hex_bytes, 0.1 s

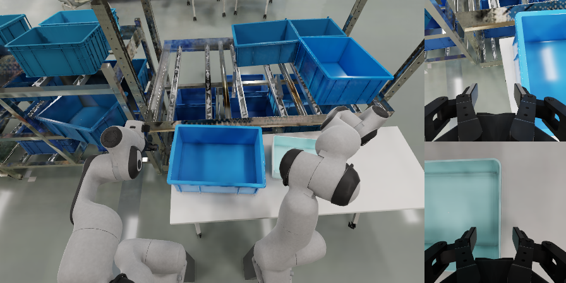R 605 1024 578, -9 100 1, 99 10 -14, 51. L -311 869 526, 4 91 42, 99 1 -11, 51. Camera 1182, -2 84 54, 100 3 0

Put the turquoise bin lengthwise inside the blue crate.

7F580988680080080065780080080080080080066E
